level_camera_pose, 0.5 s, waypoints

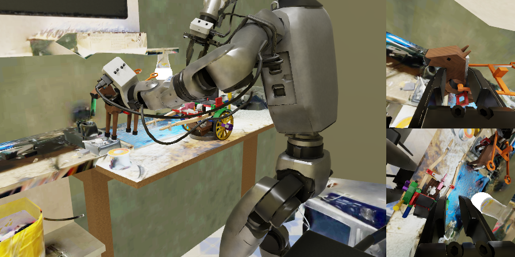R -2 80 874, -34 92 -20, -94 -31 16, 19. L -200 142 755, -73 11 68, 57 -46 68, 33. Camera 302, 0 29 96, 100 0 0
R499520469466592480406469516019 L450535439427511568557454568033

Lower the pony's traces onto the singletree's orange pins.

R496518462457588479412465533020 L453532426430517570557453568000
